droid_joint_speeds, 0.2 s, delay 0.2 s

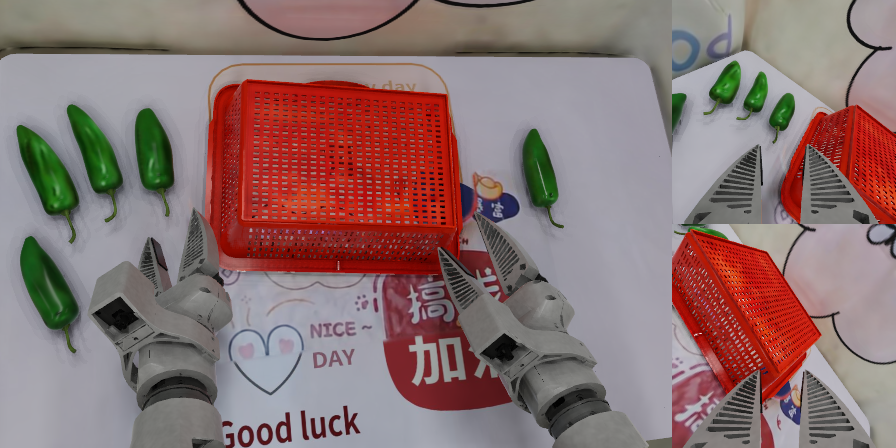R joints -100 -19 -26 -146 -65 -60 35, 448 -178 120, 80 0 -59, 47 -62 63, 52. L joints 92 11 8 -131 -62 35 50, 511 159 74, 77 -4 -64, 32 -84 44, 56. Camera 328 129 799, 23 -21 -95, -17 -97 18

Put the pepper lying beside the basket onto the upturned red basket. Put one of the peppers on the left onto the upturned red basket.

[0.11, 0.63, 0.96, 0.11, 0.84, 0.12, 0.11, 0.55, -0.65, 0.24, 0.47, 0.54, 0.45, 0.28, 0.04, 0.52]
